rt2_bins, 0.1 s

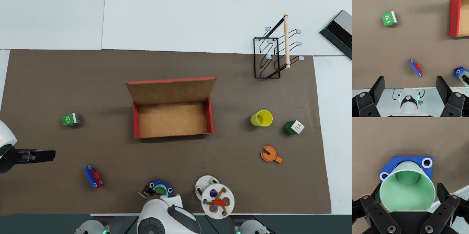R 233 58 65, -1 0 -100, -55 -83 0, 88. L 423 392 354, 0 0 -100, -2 -100 0, 86. Camera 458 11 882, 15 -2 -99, 1 -100 2

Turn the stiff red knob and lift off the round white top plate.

0 128 128 128 128 128 128 0 128 128 128 128 128 128 7
